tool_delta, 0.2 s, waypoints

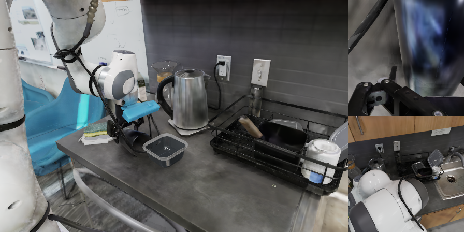R -212 486 761, -12 99 5, -71 -5 -71, 88. Camera 506, -2 46 89, 100 5 0

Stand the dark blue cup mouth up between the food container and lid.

R511501492505476499501
